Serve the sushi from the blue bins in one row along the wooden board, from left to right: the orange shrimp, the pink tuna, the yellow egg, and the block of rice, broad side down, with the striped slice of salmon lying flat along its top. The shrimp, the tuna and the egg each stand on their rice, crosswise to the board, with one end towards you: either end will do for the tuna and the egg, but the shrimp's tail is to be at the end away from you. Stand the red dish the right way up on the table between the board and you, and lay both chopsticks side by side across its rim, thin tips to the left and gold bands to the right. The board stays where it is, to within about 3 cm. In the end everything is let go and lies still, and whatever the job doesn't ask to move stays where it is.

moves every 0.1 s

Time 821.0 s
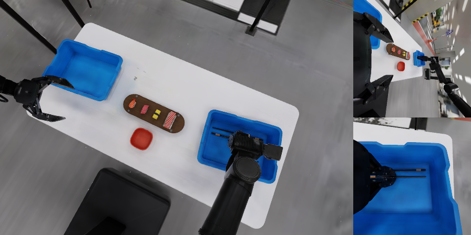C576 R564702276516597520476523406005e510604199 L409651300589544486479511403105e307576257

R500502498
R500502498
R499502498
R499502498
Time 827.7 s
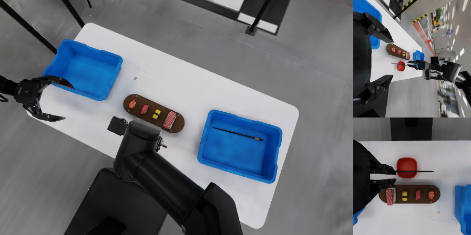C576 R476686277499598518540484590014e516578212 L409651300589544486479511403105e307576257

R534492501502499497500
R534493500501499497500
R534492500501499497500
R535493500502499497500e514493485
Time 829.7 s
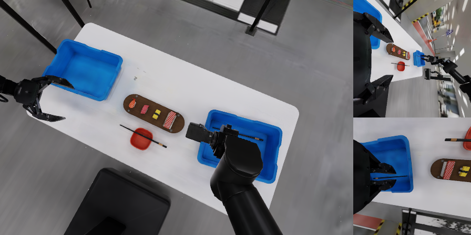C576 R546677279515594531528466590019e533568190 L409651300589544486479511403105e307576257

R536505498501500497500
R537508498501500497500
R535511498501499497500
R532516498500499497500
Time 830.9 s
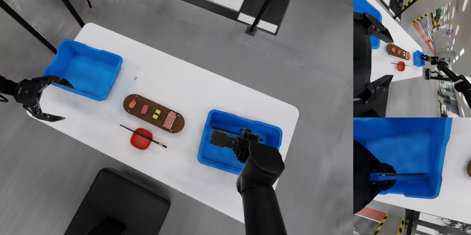C576 R569691279522591535523460589019e528580195 L409651300589544486479511403105e307576257

R502511499
R501509499
R500508500
R501508499500500499500
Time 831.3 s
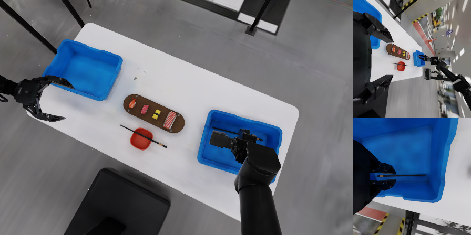C576 R570695279523591535523460589019e526583196 L409651300589544486479511403105e307576257

R501508499
R501506498
R501503499
hold
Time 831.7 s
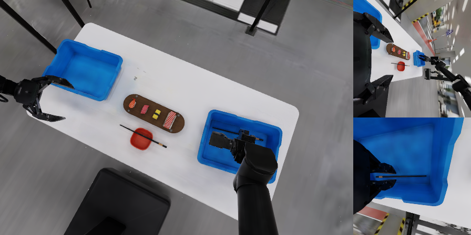C576 R570697279524591535522460589019e525585197 L409651300589544486479511403105e307576257

hold
hold
hold
R502505501
R503508503
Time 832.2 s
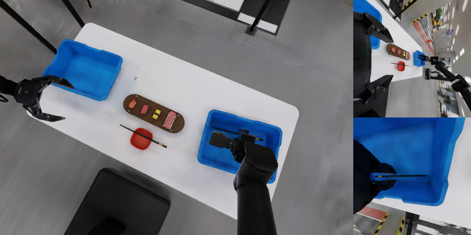C576 R570698280523591535522460589019e523586198 L409651300589544486479511403105e307576257

R503509502
R504507501
R504506501500499500500
R504506502
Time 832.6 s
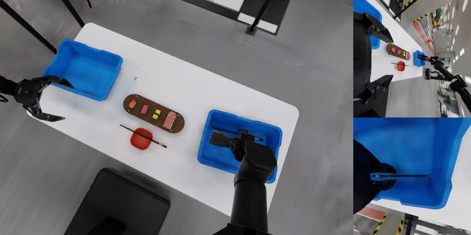C576 R571701281522591536521460589019e518591201 L409651300589544486479511403105e307576257

R504505500
R503503497500501499481
R501503495500501500481
R499503497499500500488e500501499
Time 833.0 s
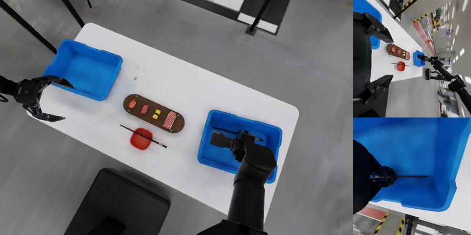C576 R572702281523590536522459589004e516594202 L409651300589544486479511403105e307576257

hold
hold
hold
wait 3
R499483499
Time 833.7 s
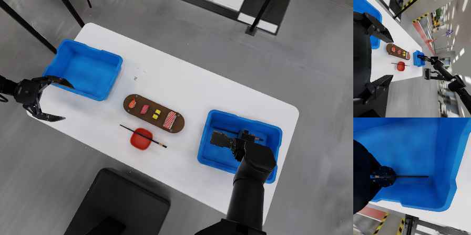C576 R572701280523591535522460589004e517592202 L409651300589544486479511403105e307576257

R498465499499501501497
R495448504499501501497
R489444507499501501497
R484448505499501501497
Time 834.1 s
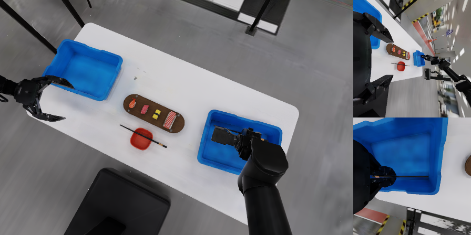C576 R569684279523592531525464590004e530575194 L409651300589544486479511403105e307576257

R482452504499501501497
R477462503499501501497
R476468503
R472476501499501501497e505491491
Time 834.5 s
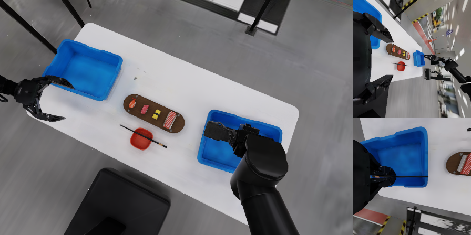C576 R560670279523593528527466590004e534566189 L409651300589544486479511403105e307576257

R471480500e503494494
R467486502499501501497
R466489500
R465493501499501501497
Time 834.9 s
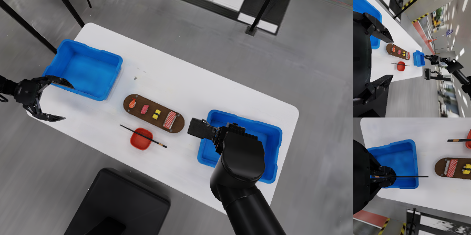C576 R547666278522594525529469591004e534564189 L409651300589544486479511403105e307576257

R464496501
R464498501499501500497
R465500500498501501497
R464503500
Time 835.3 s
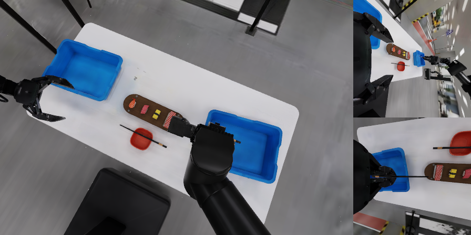C576 R533666277522595522531472591004e532564193 L409651300589544486479511403105e307576257

R466504499499501501497e494511511
R465506498498501501497e492513512
R465507499498501501497
R464507499498501501497
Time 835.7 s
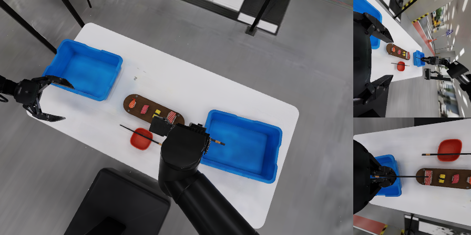C576 R519669276521596519533475591004e529568198 L409651300589544486479511403105e307576257

R466508499
R466509499499501501497
R466509498498502501497
R466509499498502501497
